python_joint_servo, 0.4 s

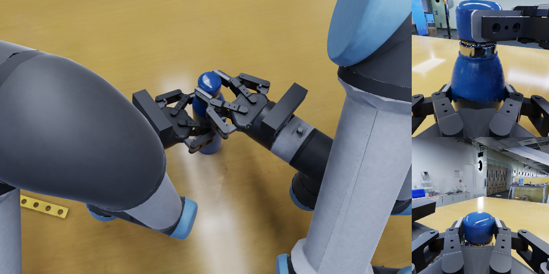R joints -202 -56 152 -276 -32 0, 434 -56 244, 81 58 0, 58 -81 0, 41. L joints -214 -51 134 -246 -125 10, 440 -54 158, 33 -91 -24, -94 -34 0, 65. Camera 75 53 772, 44 -12 -89, -26 -97 0
right.servo_j([-3.524, -0.977, 2.650, -4.812, -0.564, -0.006])
right.gripper.move(0.041)
left.servo_j([-3.735, -0.891, 2.346, -4.297, -2.181, 0.178])
left.gripper.move(0.065)

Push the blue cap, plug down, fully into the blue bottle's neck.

right.servo_j([-3.526, -0.938, 2.643, -4.846, -0.561, -0.006])
right.gripper.move(0.000)
left.gripper.move(0.025)
